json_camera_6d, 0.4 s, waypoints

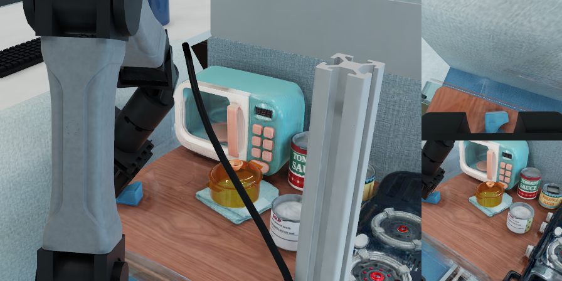R -151 81 863, -56 62 54, 31 -46 84, 13. Camera 511, 0 -88 -48
{"arm": {"position": [-0.151, 0.081, 0.863], "rotation": [-0.766, -0.639, -0.067, 0.307, -0.455, 0.836], "gripper": 0.013}}

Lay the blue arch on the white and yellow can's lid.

{"arm": {"position": [-0.151, 0.056, 0.848], "rotation": [-0.758, -0.651, -0.037, 0.343, -0.447, 0.826], "gripper": 0.008}}
